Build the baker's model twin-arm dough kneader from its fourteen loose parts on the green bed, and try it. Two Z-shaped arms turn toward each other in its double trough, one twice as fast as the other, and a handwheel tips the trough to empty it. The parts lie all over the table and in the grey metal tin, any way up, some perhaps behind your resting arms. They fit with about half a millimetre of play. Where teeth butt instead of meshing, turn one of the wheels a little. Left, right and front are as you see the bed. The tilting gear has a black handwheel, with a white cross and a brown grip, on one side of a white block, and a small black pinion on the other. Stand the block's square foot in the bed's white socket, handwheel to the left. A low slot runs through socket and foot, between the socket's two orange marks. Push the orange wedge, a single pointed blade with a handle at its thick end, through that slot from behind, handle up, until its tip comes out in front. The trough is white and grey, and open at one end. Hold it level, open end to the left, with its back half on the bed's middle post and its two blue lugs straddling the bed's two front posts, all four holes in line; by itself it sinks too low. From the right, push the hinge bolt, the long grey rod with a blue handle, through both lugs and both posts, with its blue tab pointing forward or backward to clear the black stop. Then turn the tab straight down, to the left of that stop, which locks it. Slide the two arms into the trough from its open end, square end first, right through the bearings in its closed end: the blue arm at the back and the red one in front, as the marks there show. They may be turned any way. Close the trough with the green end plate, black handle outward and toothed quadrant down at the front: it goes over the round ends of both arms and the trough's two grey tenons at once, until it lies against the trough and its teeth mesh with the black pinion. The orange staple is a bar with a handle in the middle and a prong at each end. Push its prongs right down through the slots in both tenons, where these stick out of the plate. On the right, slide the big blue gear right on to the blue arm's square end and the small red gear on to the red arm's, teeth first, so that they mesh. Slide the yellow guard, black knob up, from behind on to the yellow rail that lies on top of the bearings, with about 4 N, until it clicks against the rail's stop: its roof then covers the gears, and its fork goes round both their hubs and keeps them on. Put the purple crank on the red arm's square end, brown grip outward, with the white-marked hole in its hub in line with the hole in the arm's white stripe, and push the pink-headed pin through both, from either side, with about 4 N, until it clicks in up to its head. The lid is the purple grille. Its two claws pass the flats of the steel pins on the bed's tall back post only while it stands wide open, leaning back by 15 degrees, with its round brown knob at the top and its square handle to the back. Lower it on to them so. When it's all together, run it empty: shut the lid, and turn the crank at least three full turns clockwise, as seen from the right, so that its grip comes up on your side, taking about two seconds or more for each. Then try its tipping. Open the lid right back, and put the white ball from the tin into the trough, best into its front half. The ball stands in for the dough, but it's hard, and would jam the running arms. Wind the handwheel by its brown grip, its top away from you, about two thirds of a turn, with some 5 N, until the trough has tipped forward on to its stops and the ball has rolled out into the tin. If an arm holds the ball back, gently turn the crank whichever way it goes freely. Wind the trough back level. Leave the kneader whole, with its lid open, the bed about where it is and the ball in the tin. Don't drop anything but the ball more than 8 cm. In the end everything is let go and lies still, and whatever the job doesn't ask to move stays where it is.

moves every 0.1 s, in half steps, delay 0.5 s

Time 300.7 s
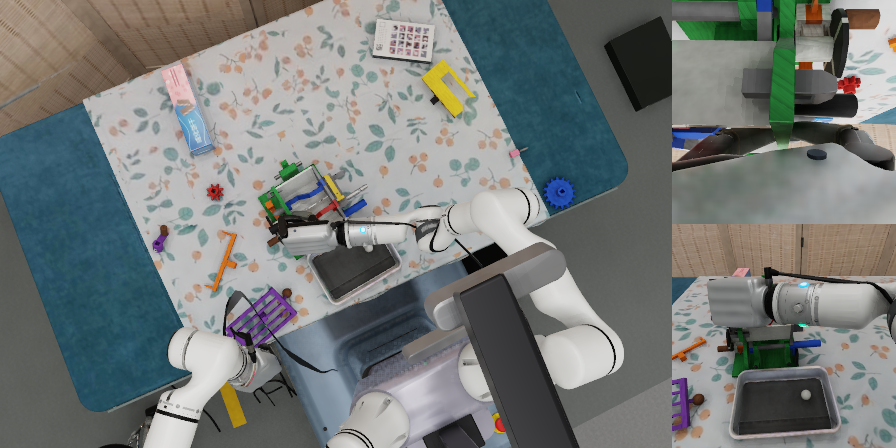C584 R475814291460565565415500448007e573742286 L449781224442571541547570446025e439692182

R499500498500500500505
hold
hold
hold
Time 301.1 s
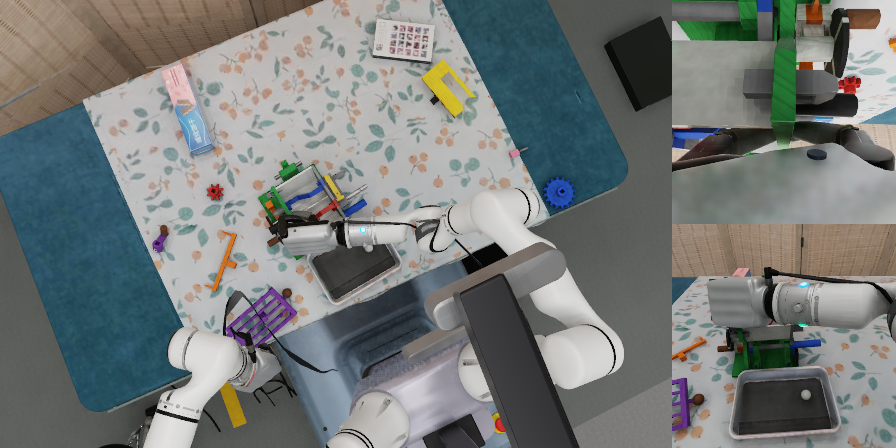C584 R475814292460565565415500448017e573742286 L449781224442571541547570446025e439692182

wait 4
R506488488 L490516517507484500500
R513476478 L481530534513470500500
R518472474 L473546550518460501500
R520472477 L469554556522454499500
R539462515494512505516 L461564562526446498500
R559452558490526507516 L455570564527438500500
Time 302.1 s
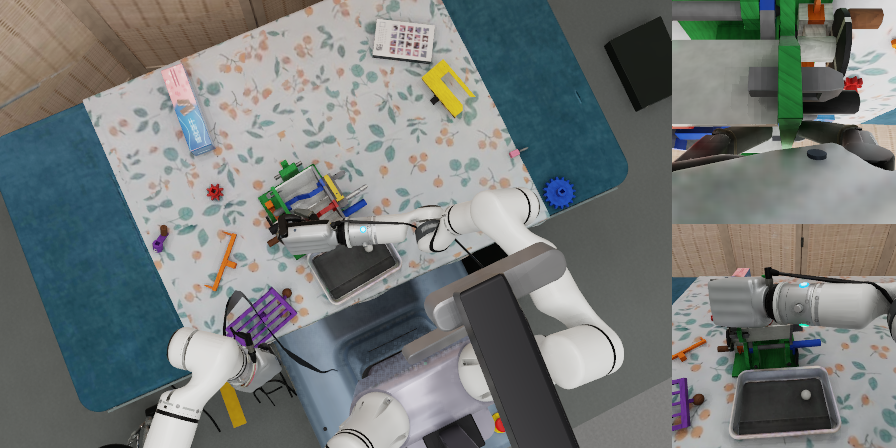C584 R476813290460564565415501447018e574741286 L448782225440570540549571449025e438693182

R583472590490538507511 L454574562528438497500
R596496591489542508505 L454574562529438496500
R608520586489542508500 L454576555530438493500
R610528580490542507500 L455576554531440492500
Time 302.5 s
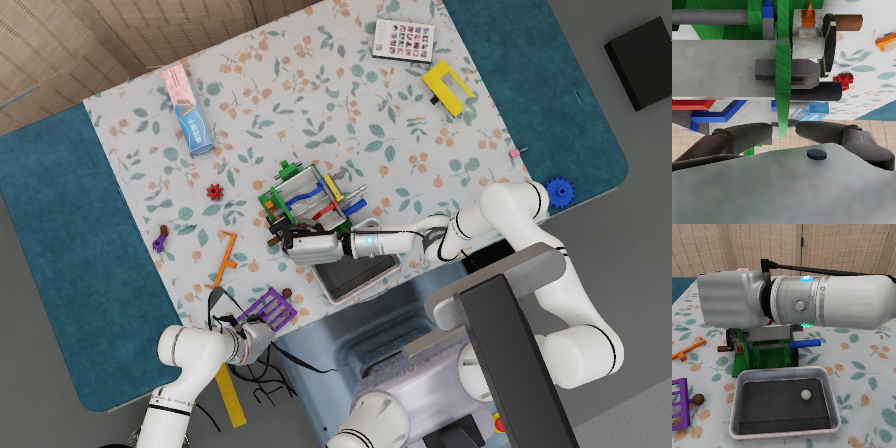C584 R482806288462565566413498451026e581738289 L440793237427564524562577485025e435701183

R616532570494542505500 L461578547533440488500
R617532562494540505500 L468580547536444485500e492580483
R621536551494540505500 L484578542537448479500e496590475
R623534547495540504500 L499576541539450475500
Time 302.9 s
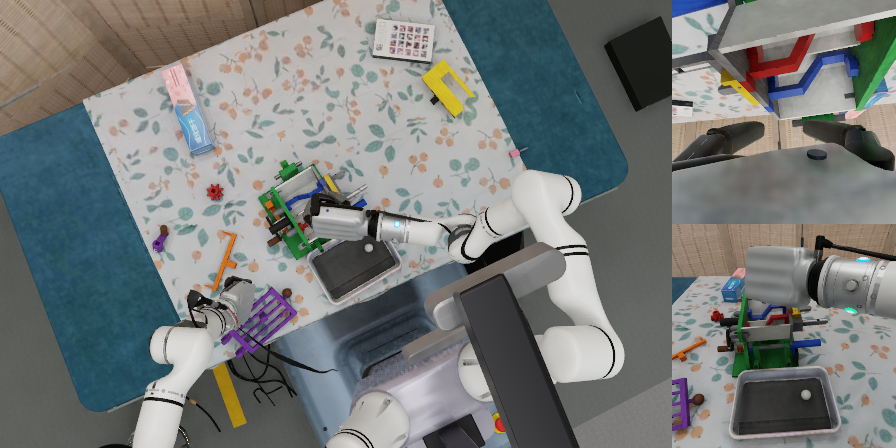C584 R497804304474567569404490474030e592738290 L432806248423564505563574525026e432710183

R626534538496540501500 L516570538543454470500
R628532531496540498500 L525564536544458469500
R631534521496540498500 L544546525538464467500
R580522510497524500500 L531520514523486478500
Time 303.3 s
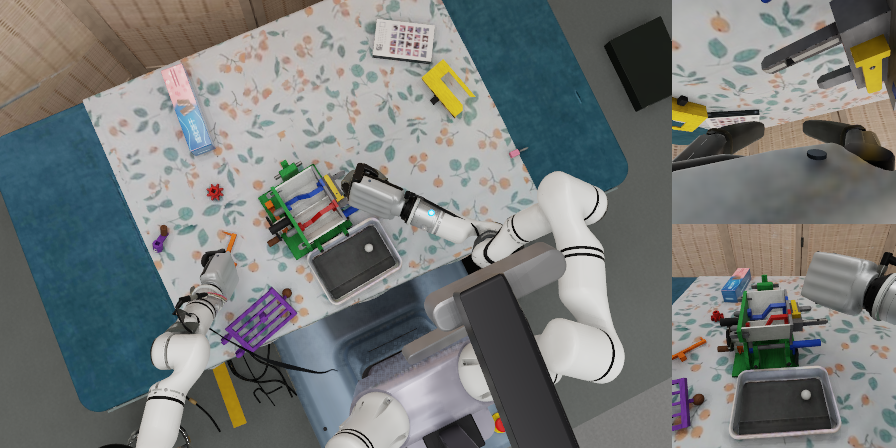C584 R520810317492569572401486502030e605745288 L425822257432573490551556566026e431725180

R579520505497522500500 L537510512522492476500e584634429
R605520503499530498500 L545506513525498474500e628674411
R636528500496538495500 L566510511530502470500e661704404
R634528489496538495500 L562510506524504475500e657692412
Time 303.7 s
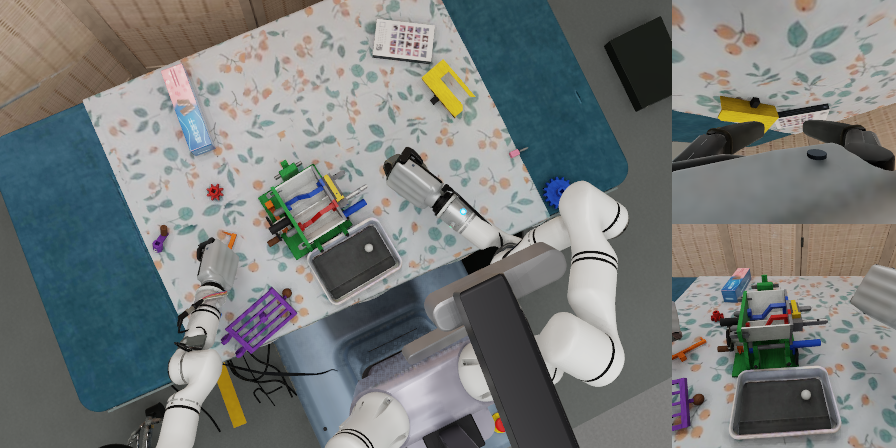C584 R546816324512571570406486530030e615750283 L430834264453588496535524590026e433741174

R632526483498538494500 L550512500516506481500e646674425
R632524473497538492500 L534512495507506490500e636656438
R632522468497536492500 L518512491503506498500e624638449
R628520461498536491500 L507512490e613622460
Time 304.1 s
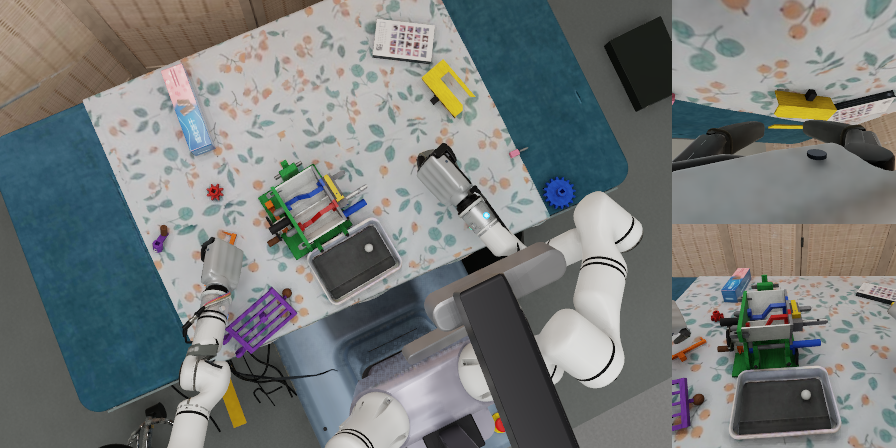C584 R565820325526571565413488548030e623754277 L434834267465593503531508595026e436748170

R627520456497536490500 L499514488e602606469
R625524450497536490500 L490514487496500505500e588590477
R626526448499536488500 L485518484495498506500e571570484
R606546448499530488500 L477522480490496507500e551548491
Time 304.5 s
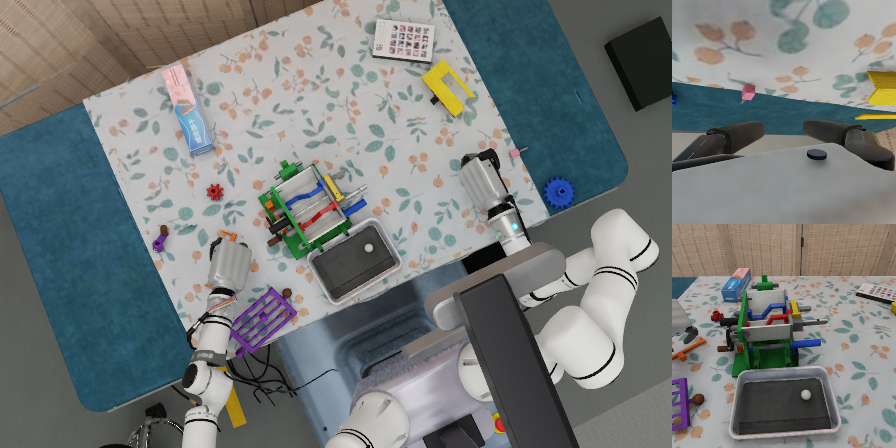C584 R591824321545570555428492569030e631757268 L441834268474596511533498594026e442756165

R588564454497524490500 L480518483493496508500
R547544472498512494500 L492506496
R516516488
hold
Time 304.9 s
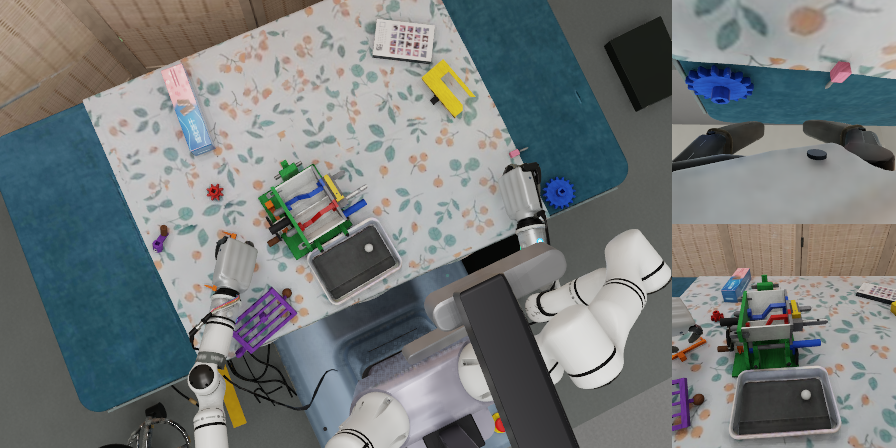C584 R616828312562567541447497584030e636761259 L443833269475596514535495594026e449765162

hold
hold
hold
hold
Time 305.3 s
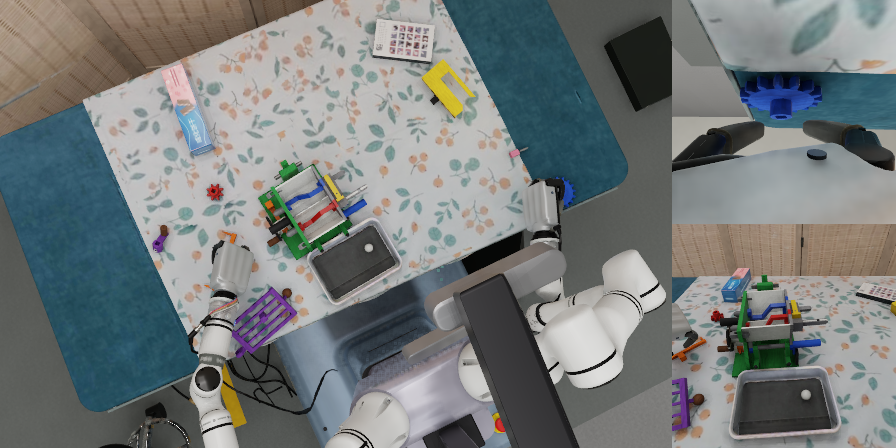C584 R627836307569564534455500590030e637766252 L441835266472595510533500594026e455770161

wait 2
L496514501
L494524502
L495526504
L500514503
L500512503
L497512502
L497514502e496500508
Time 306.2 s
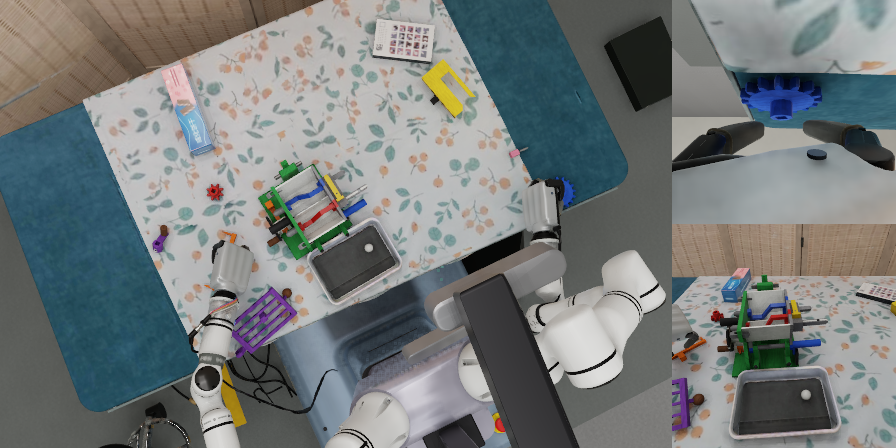C584 R628836306569564534455500590030e637766252 L440838266471595510534500594026e456771162

L497512502e493498508
L497514502
L496514501
L501508502
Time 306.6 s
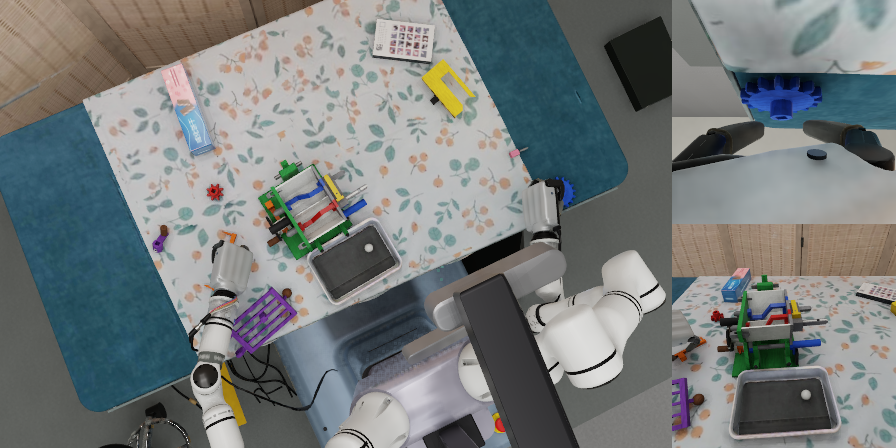C584 R628836306569564534455500590030e637766252 L439841267472595511534500594026e457773163

hold
L498500501500498500472
L498500501500498500472
L500500500500500500492
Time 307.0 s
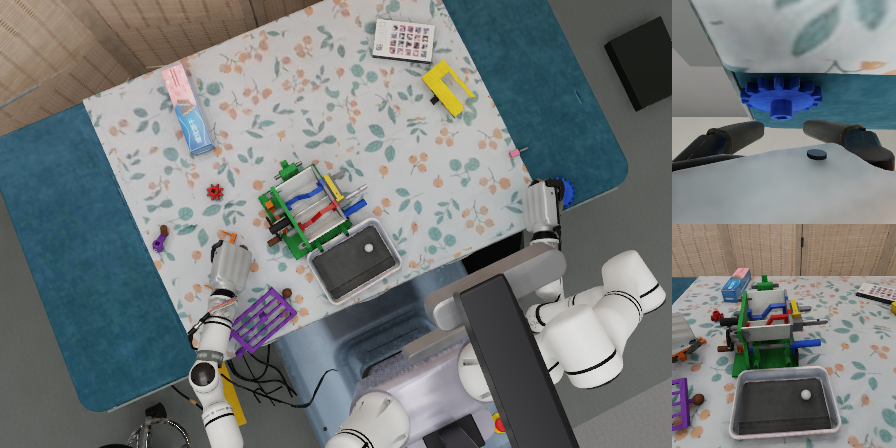C584 R628836306569564534455500590030e637766252 L438844267472595511534500594026e457773165

L502500499499500498492
L500500500499500498492
hold
hold
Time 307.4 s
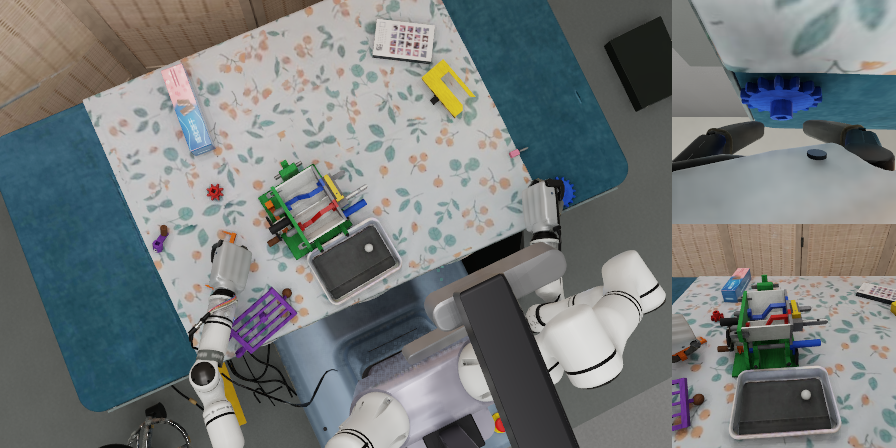C584 R628836306569564534455500590030e637766252 L438844267472595511533499594013e458774165

hold
hold
hold
hold
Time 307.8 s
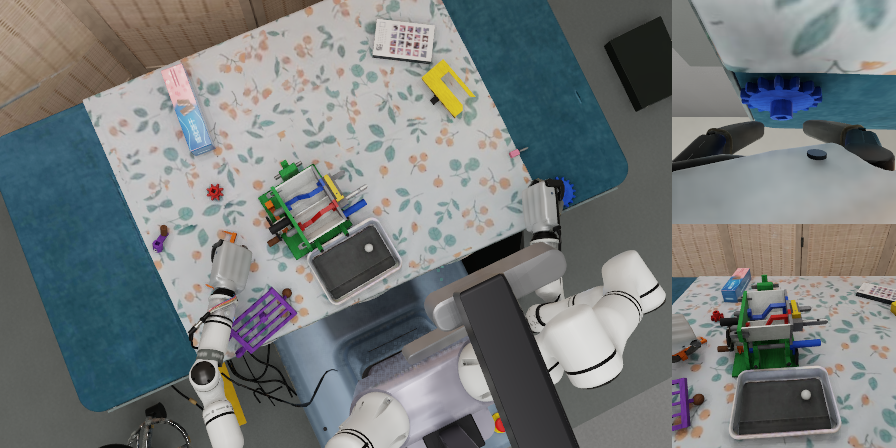C584 R628836306569564534455500590030e637766252 L439844268473596510533499594013e457773165

hold
L500484500
L500466500
L499456498
L498458497
L493456508502508519492
L489454518504514532492
L490444530507520542492
L487436535507522550492
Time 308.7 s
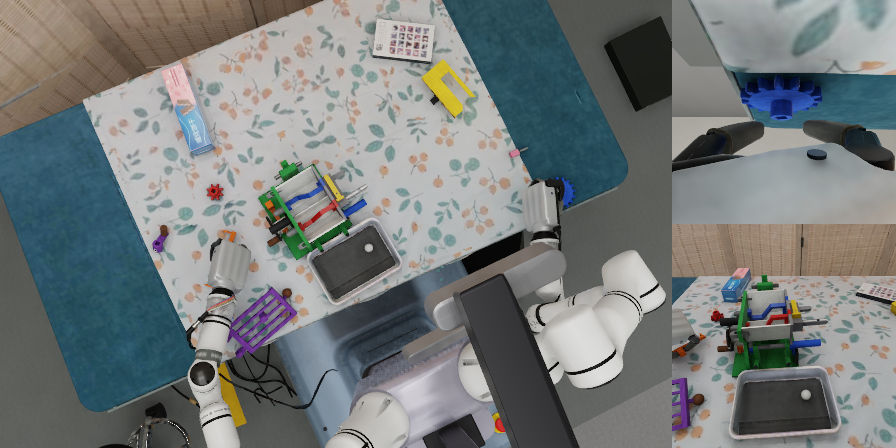C584 R628836306569564534455500590031e637766252 L439838268473596510533499594013e454770164

L486424541508526557492e437424523
L485418544509528561492e424394542
L487420540508526557492
L491432532507520545492
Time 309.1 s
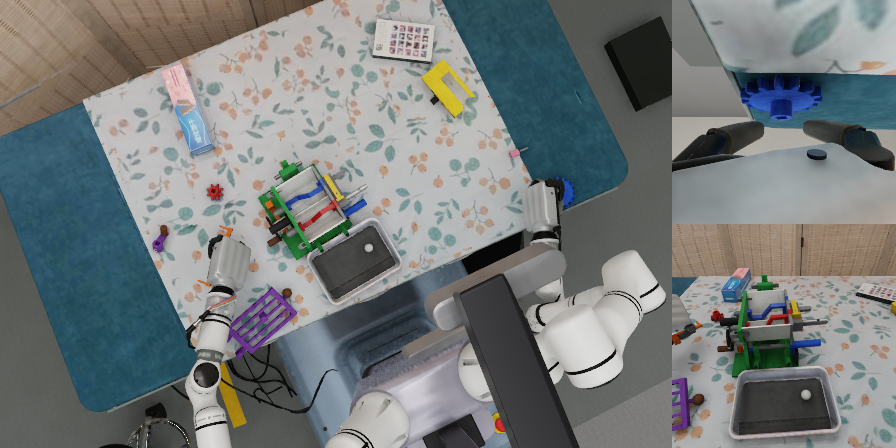C584 R628836306569564534455500590031e637766252 L437828271457589515540504591013e447762163

L497418535508524554492
L506406538509526561492e476384581
L509396538508526564492e491390577
L511396537508526564492
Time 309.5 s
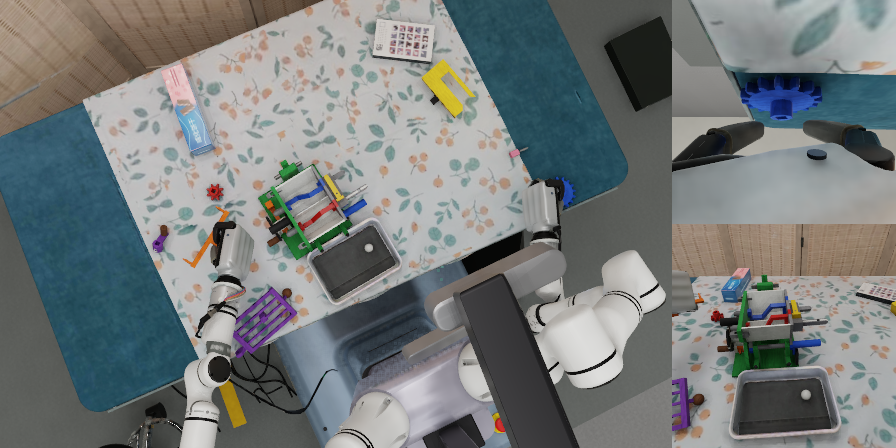C584 R628836306569564534455500590031e637766252 L435813279430565530552518583013e436746170

L517402535509526561492
L520406533509526561492
L526422528507526562492
L531436524507524562492
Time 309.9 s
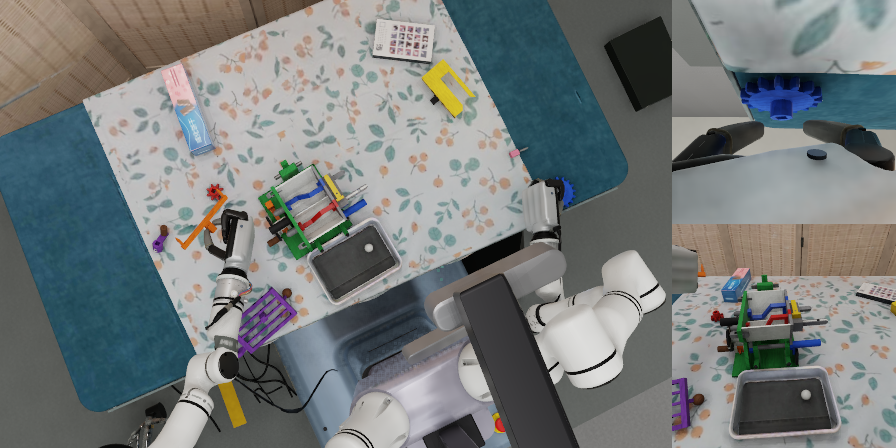C584 R628836306569564534455500590031e637766252 L435794287417528548556537574013e431726183

L538450521507524562492
L540454520507524562492
L542458516507524562492
L542460516507524562492
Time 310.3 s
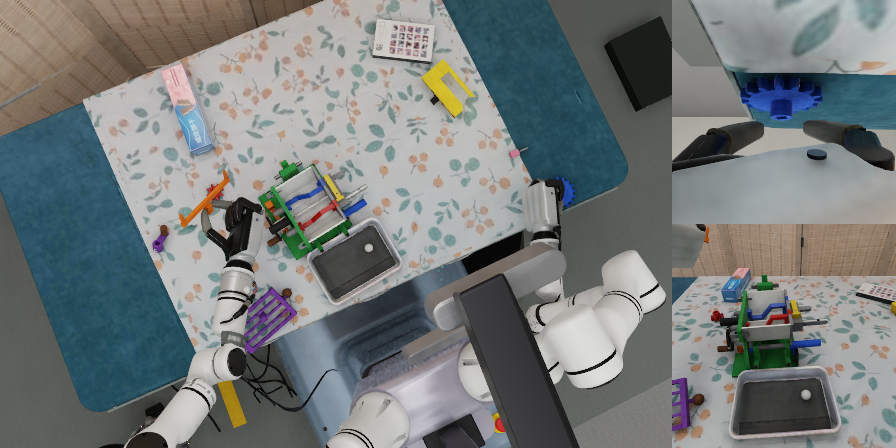C584 R628836306569564534455500590031e637766252 L439775294425487564547557567013e433712193

L546468511505522564492
L548472507505522564492
L550480503504522562492e514490522
L550484500504522562492
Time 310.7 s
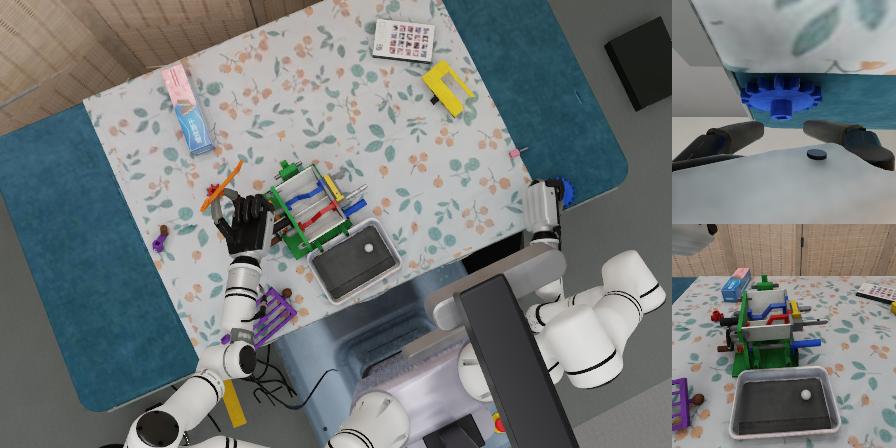C584 R628836306569564534455500590031e637766252 L447765298452453574528572563013e437706201

L549492498504520562492
L549496498504520565492
L544516495503520563492
L540534493503518563492
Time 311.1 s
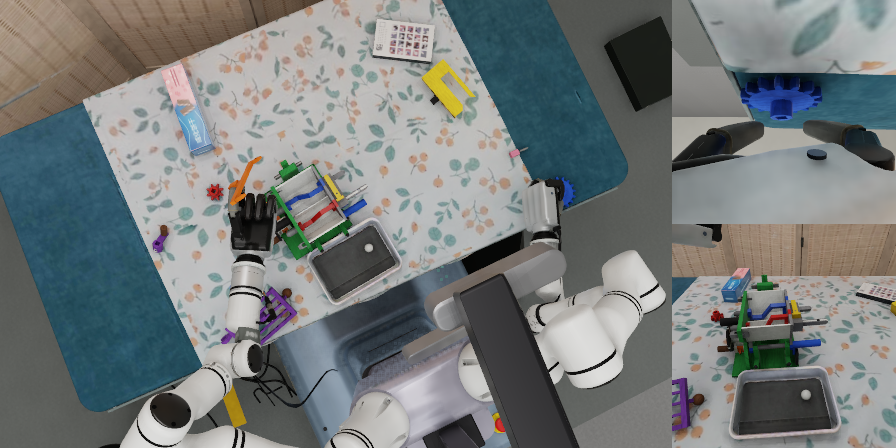C584 R628836306569564534455500590031e637766252 L458758300497436577499577564013e441703208

L536554488501518564492
L533560488503518563492
L530566487501518564492e507544530
L530566487501518564492e510544527
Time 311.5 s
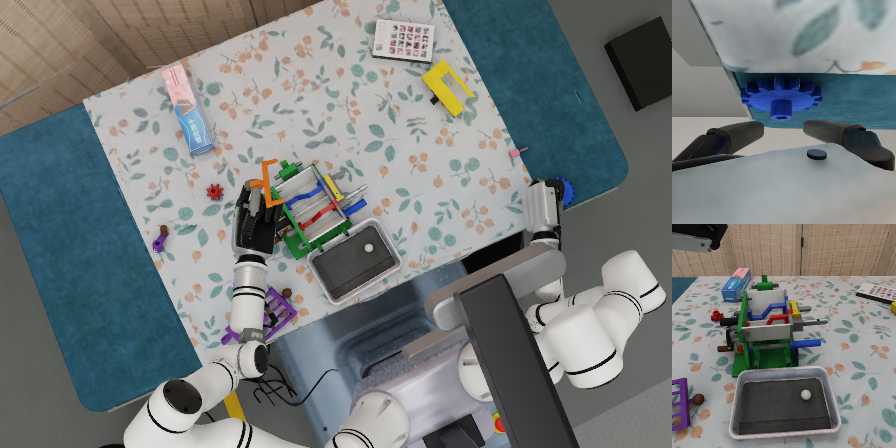C584 R628836306569564534455500590031e637766252 L467758299534441573477570568013e444703213

L516568485501516564492
L506572485501514564492
L499574486499514566492
L498576484499514566492
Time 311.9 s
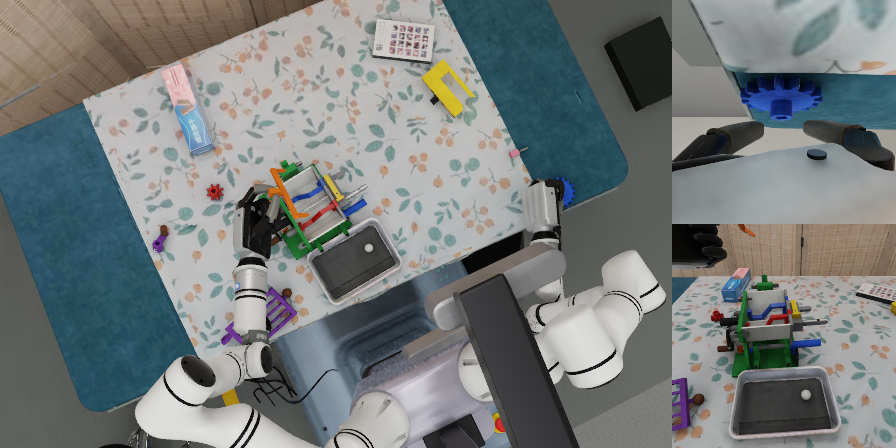C584 R628836306569564534455500590031e637766252 L474770297568465565456552573013e447708220

L495570486500512560492
L496564485498510554492
L496552488499510546492
L497546490499508538492e508530507
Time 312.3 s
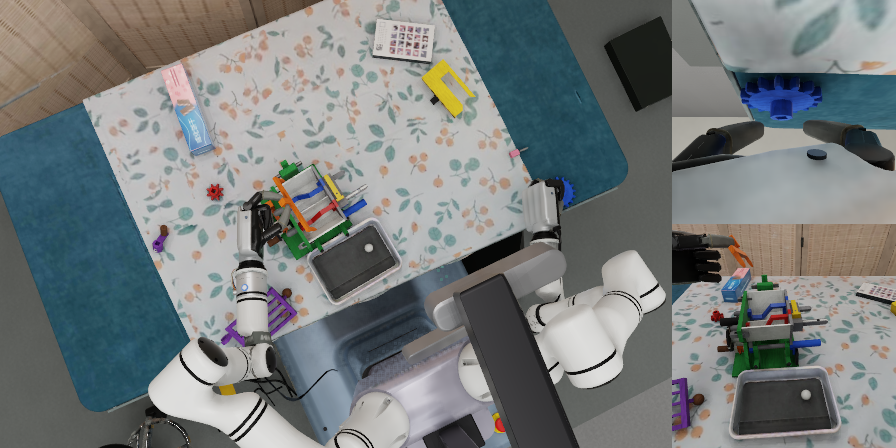C584 R628836306569564534455500590031e637766252 L476786294583508555445523580013e450717226

L500526493498504521492e500518500
L502508496
hold
hold
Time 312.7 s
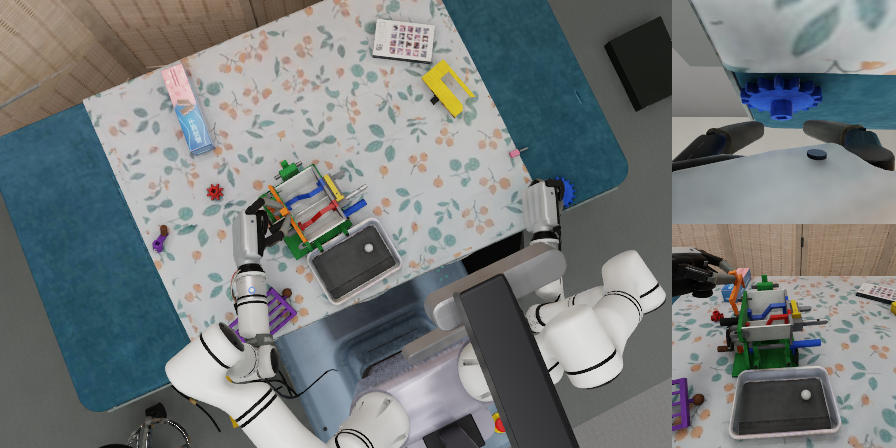C584 R628836306569564534455500590031e637766252 L474797291579536549446505584013e453723229

hold
L502506499503500500492
L502508499504498499492
L503512498504498499492
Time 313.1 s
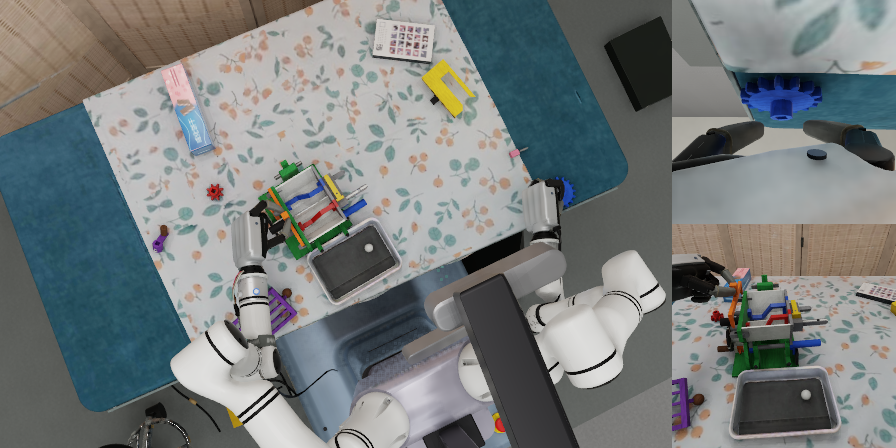C584 R628836306569564534455500590031e637766252 L474800291576544548447500585013e454727229

L502510499506498501492
L502510499
L503510500
L501508502
L500510500
L502510499
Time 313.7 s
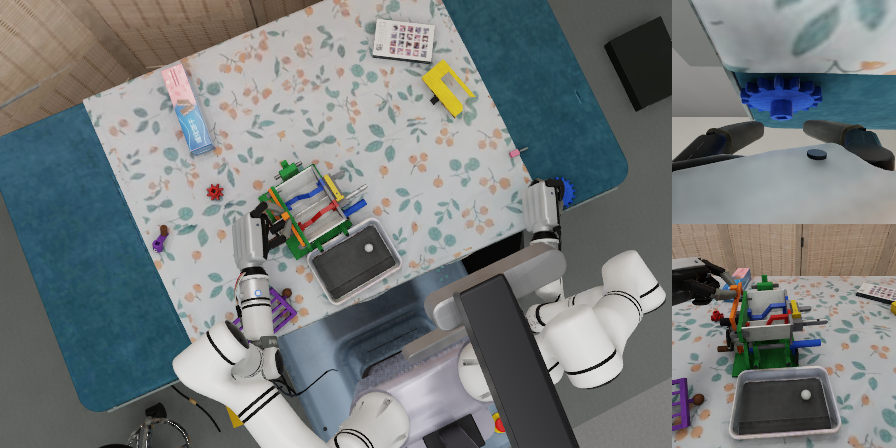C584 R628836306569564534455500590031e637766252 L474802290575542550446497584013e454730229

L503512498
L502512499
L502514499
L502514499
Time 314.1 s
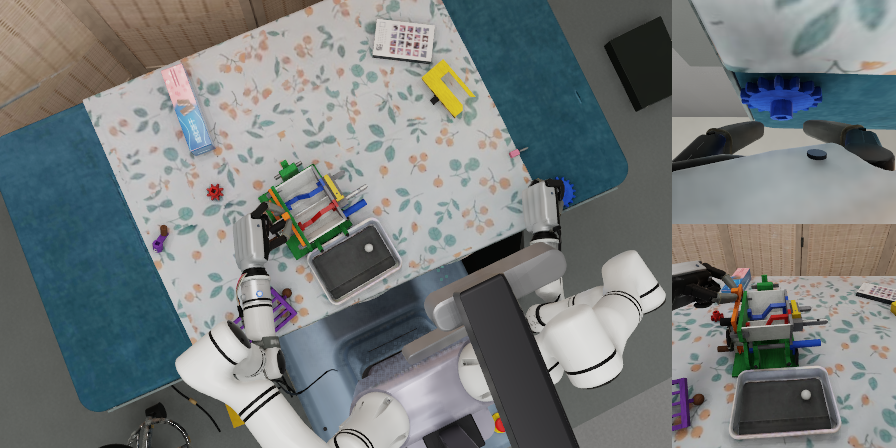C584 R628836306569564534455500590031e637766252 L474803291575542551446496584013e454733229

L502514499
L502514499
L502514499
L502514499
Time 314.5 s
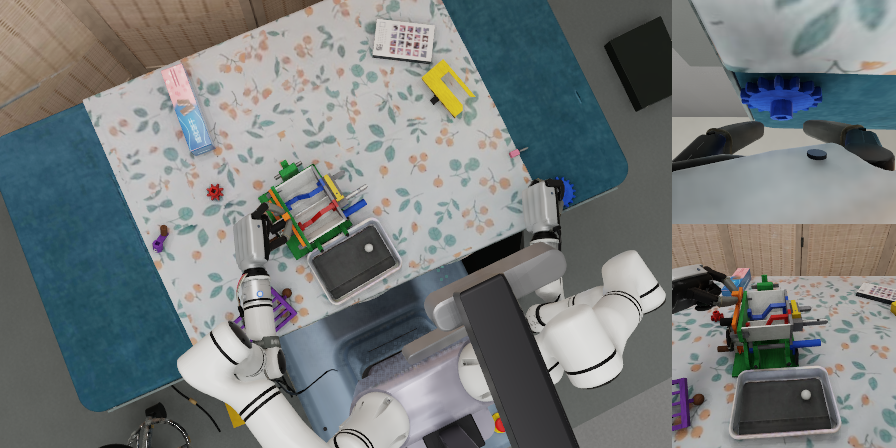C584 R628836306569564534455500590031e637766252 L474806291575542551446496584013e454735229

L502514499
L502510499
L500500500
hold
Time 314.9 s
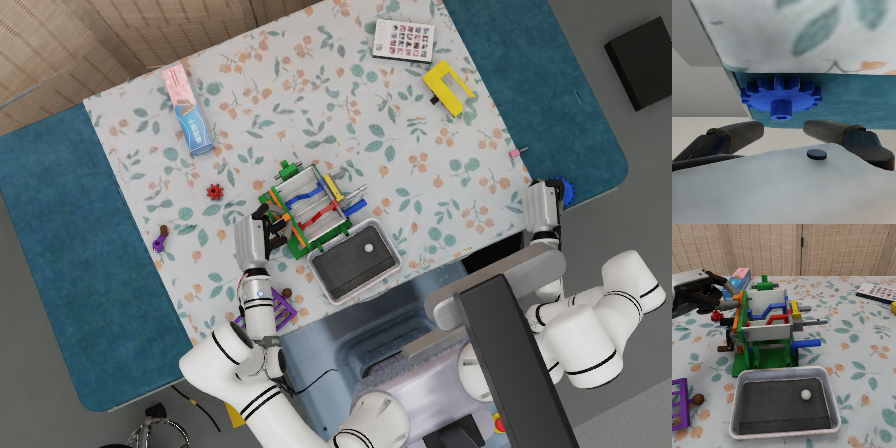C584 R628836306569564534455500590031e637766252 L474808291575542551446496584013e454737228

hold
hold
hold
L500502500500500500523
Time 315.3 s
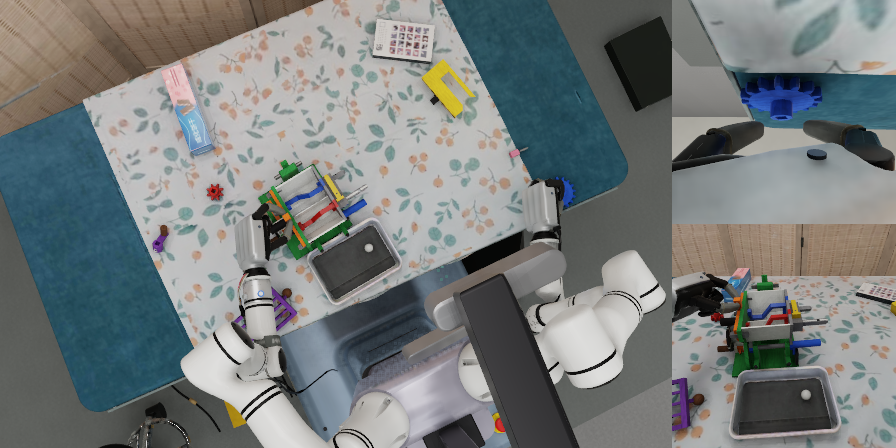C584 R628836306569564534455500590031e637766252 L474808291575542551446496584013e455738228

L500502500502500499523
L500502500502500499514
hold
hold
hold
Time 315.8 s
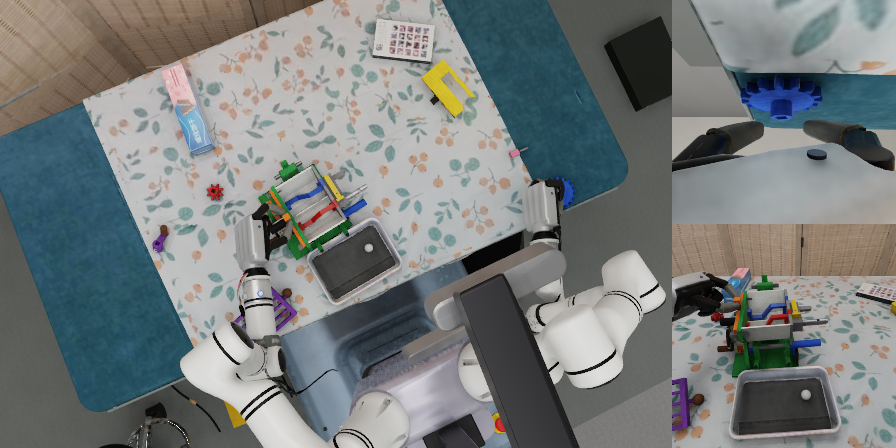C584 R628836306569564534455500590031e637766252 L474808291575542551446496584013e454737228

hold
hold
hold
hold
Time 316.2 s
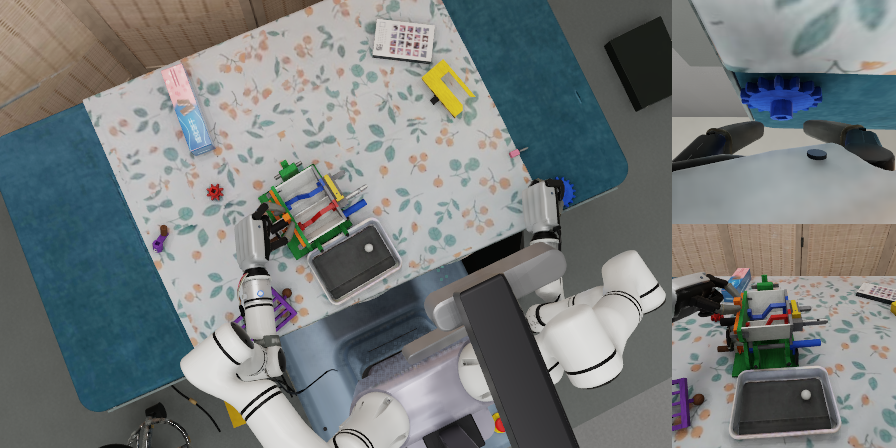C584 R628836306569564534455500590031e637766252 L474809291575541551446496584025e454737228

hold
L487492492
L474484482
L463480478
L463480478
L468498497496502518510
L471514514490502533510
L467524530487504545506
L458528534483506553500
L445530539479508561500
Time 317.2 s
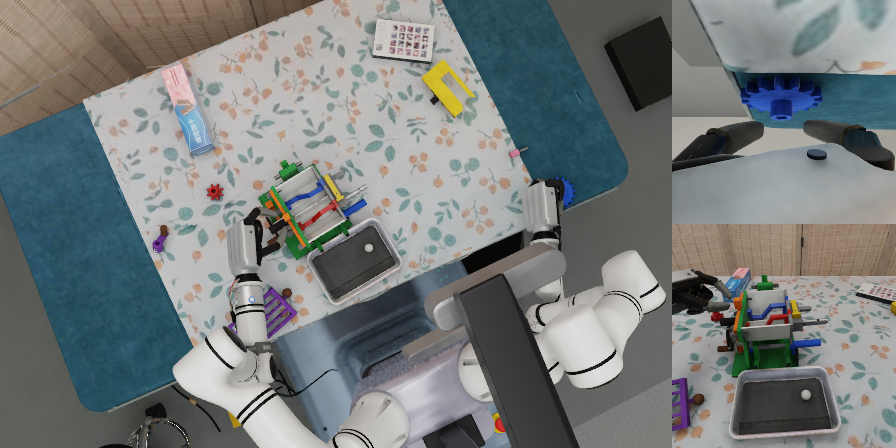C584 R628836306569564534455500590031e637766252 L468806287575543551446495584027e452734227

L437530545476508568500
L428534547473508570500e544476529
L430540543471508567500e545490526
L430546540468510564500
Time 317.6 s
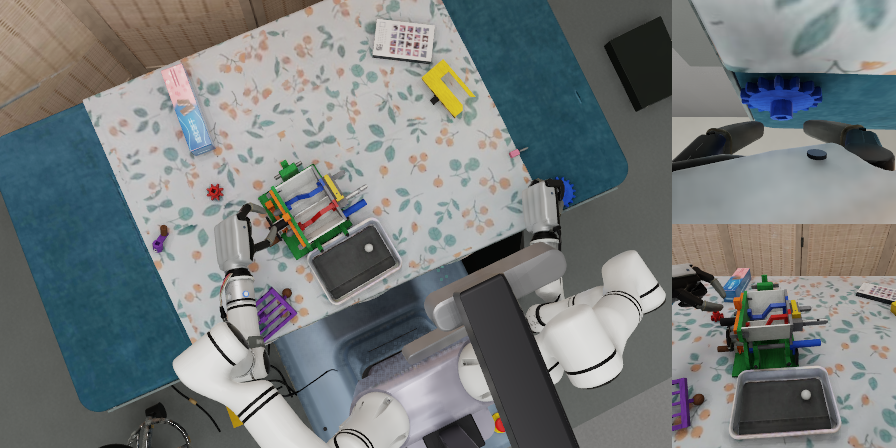C584 R628836306569564534455500590031e637766252 L462811291560567544451488586032e456730230

L433548541468512564500
L442550539468512557500
L454554535467512550500
L468548527473512540500
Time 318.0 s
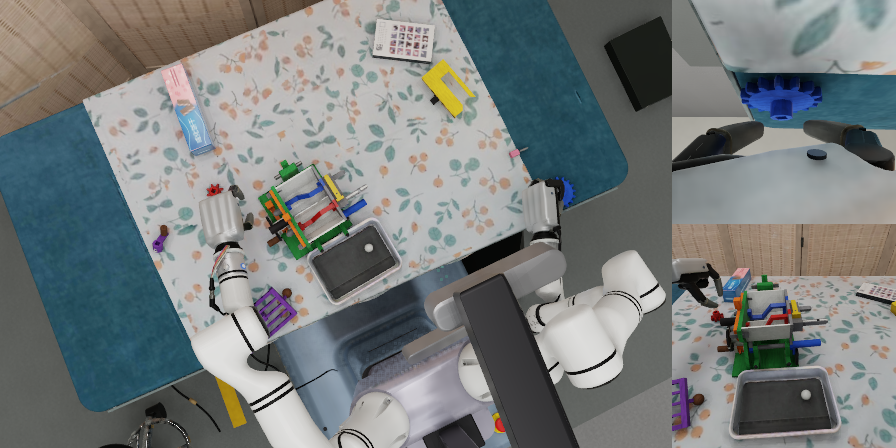C584 R628836306569564534455500590031e637766252 L445819300515596522467484593032e466727237

L478540521477510532500
L487522510488506517500
L498508501
L498502497
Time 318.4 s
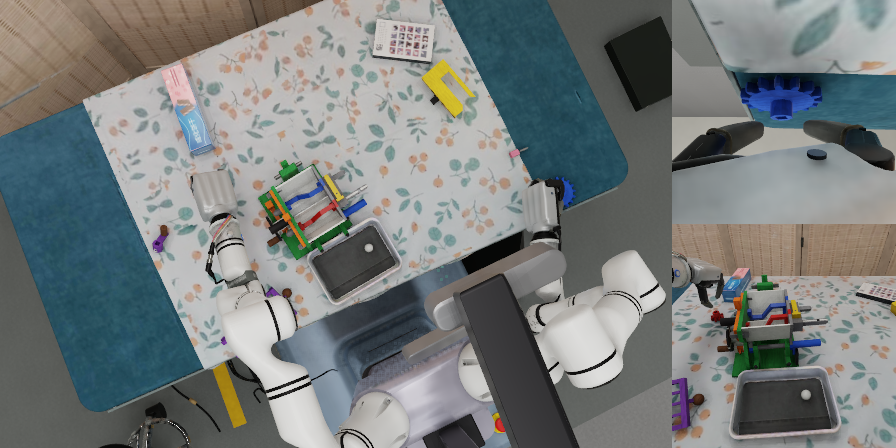C584 R628836306569564534455500590031e637766252 L433827308479598503479492598032e474731240

hold
hold
L494514499
L492524499497498500500
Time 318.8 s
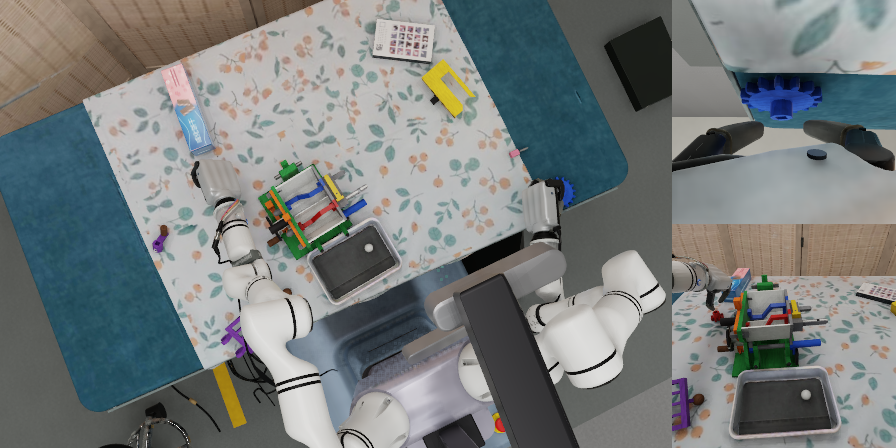C584 R628836306569564534455500590031e637766252 L431832310466594496485499599032e478738240

L491530494
L495518496
L495514496
L495514496
L495516496
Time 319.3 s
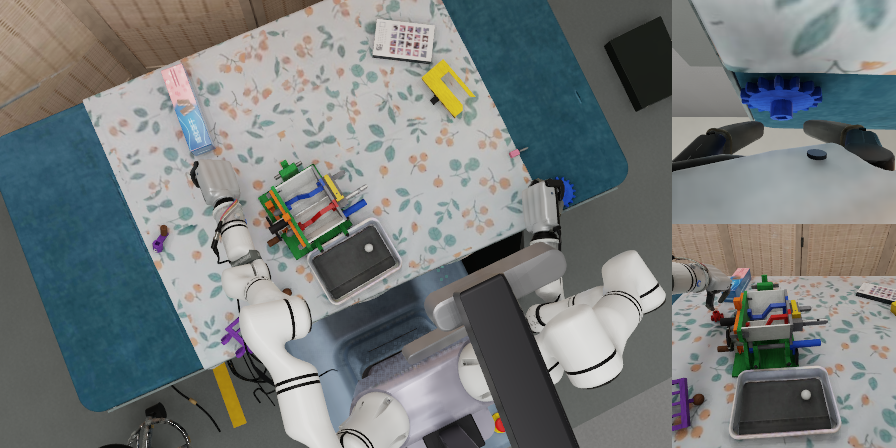C584 R628836306569564534455500590031e637766252 L430834311466594495485499599032e478739240

L495516496
L493516498
L495514496
L498510497
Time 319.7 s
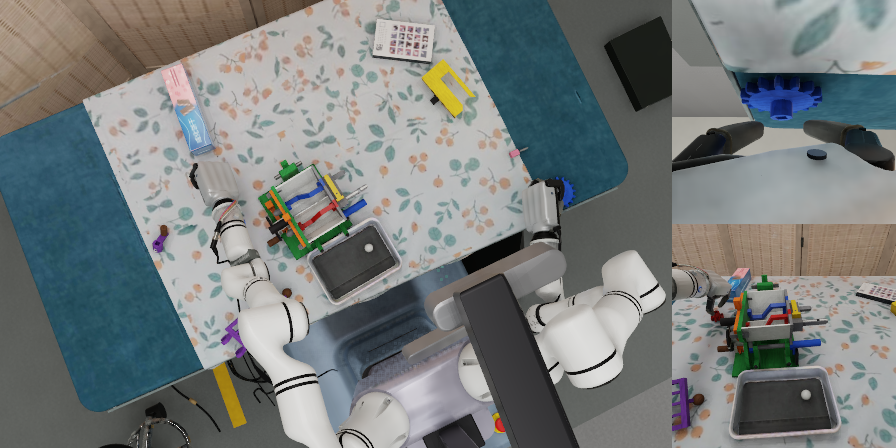C584 R628836306569564534455500590031e637766252 L429837310466594495484500599032e476743238

L499504498
L499502498500498500466
L499502498500498500466
L502500499500500500485
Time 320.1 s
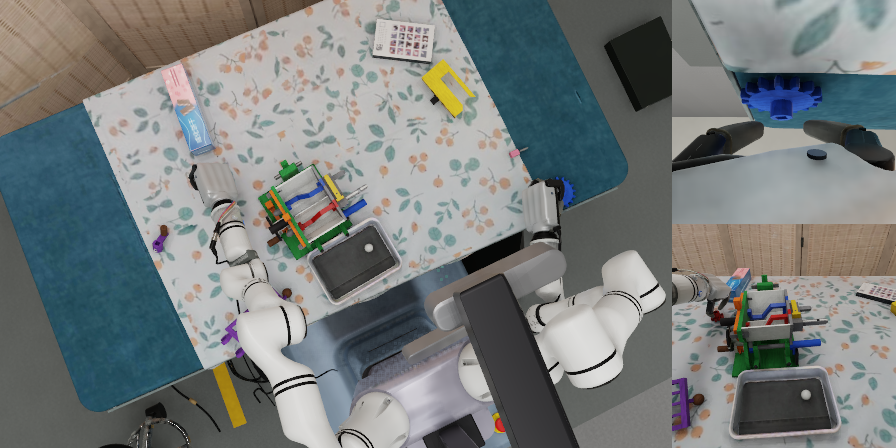C584 R628836306569564534455500590031e637766252 L428840310466594494484500599032e476746237

L502500499500500500485
L500500500500500500485
hold
hold
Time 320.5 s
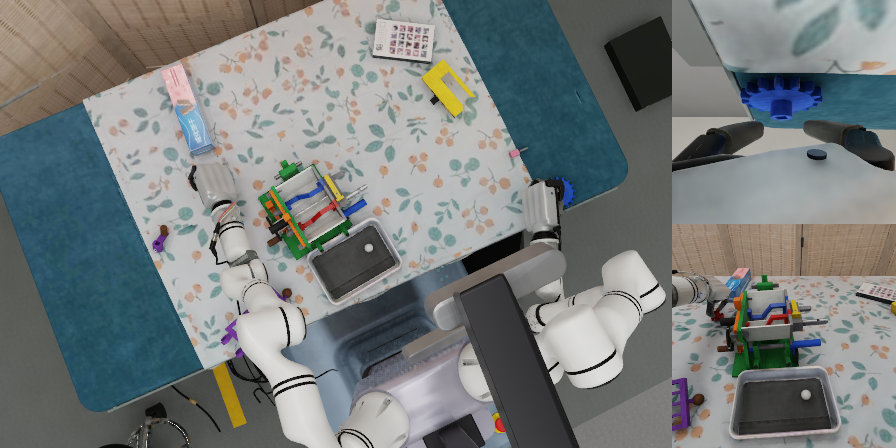C584 R628836306569564534455500590031e637766252 L428840310466594494483500599019e475747237

hold
hold
L500484500
L500466500
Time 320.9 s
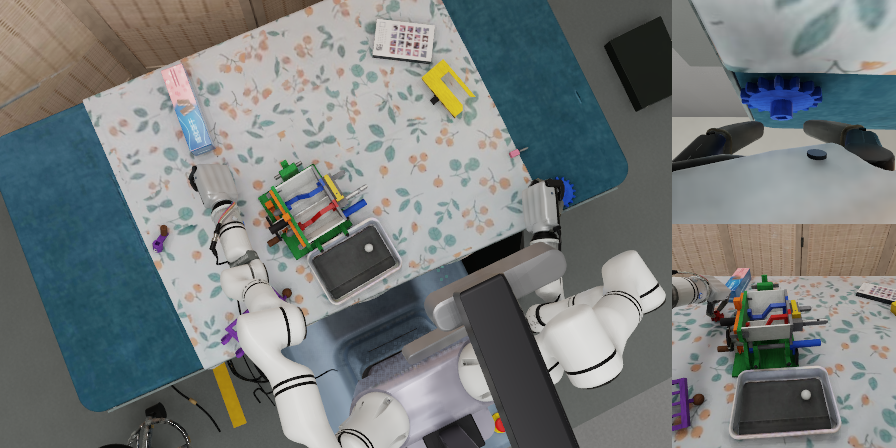C584 R628836306569564534455500590031e637766252 L428840310466594494484500599019e476746237

L499450506
L500446510
L491424512501500502490
L482396519501500504490
L481366522502502506490
L488356514499502506490
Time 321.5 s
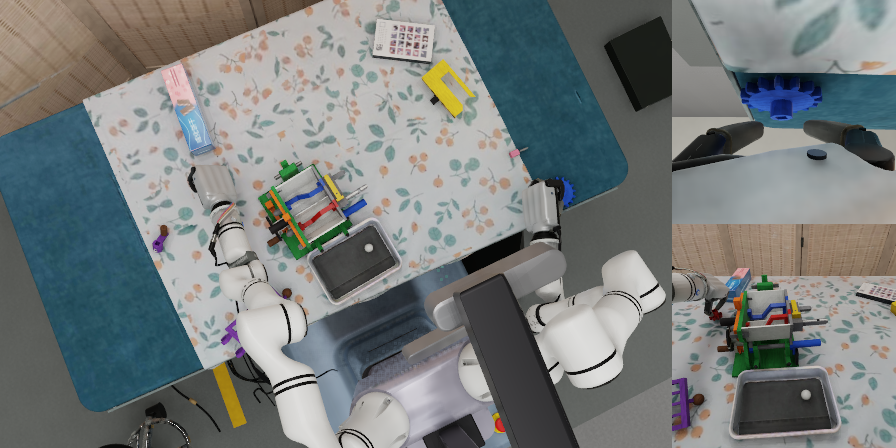C584 R628836306569564534455500590031e637766252 L428836309466594494483501599019e476740239

L510358497496508505490
L531364484496514505490e506362468
L567404459492530506490e504378459
L597434447489542506490
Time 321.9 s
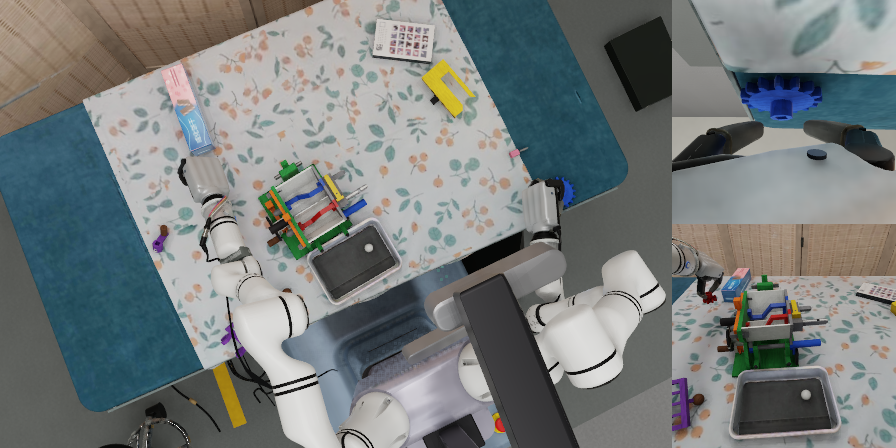C584 R628836306569564534455500590031e637766252 L425814311464593493483501599019e478720240

L620478437486552508490
L625496443490554507490
L630508440493552500490
L629504442496550498490
